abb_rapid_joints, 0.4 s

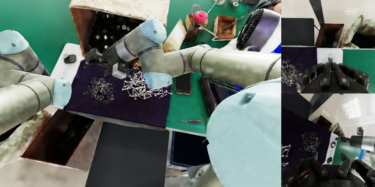R joints 99 -75 121 -155 -52 22, 491 75 140, 15 65 -74, 5 75 66, 87. L joints 70 -78 126 -139 -91 1, 470 272 35, 0 -1 -100, 34 94 -1, 2. Camera 81 19 747, 42 -15 -90, -18 -98 8
T_ROB_R: MoveAbsJ [99.2,-75.0,120.6,-154.7,-52.2,22.3], vmax, fine, tool0;
T_ROB_R: g_MoveTo 87.5;
T_ROB_L: MoveAbsJ [70.3,-77.6,125.7,-138.8,-91.1,0.7], vmax, fine, tool0;
T_ROB_L: g_MoveTo 1.7;

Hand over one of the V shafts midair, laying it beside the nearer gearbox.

T_ROB_R: g_MoveTo 87.6;
T_ROB_L: MoveAbsJ [70.2,-77.8,126.0,-138.9,-90.5,1.2], vmax, fine, tool0;
T_ROB_L: g_MoveTo 0.0;
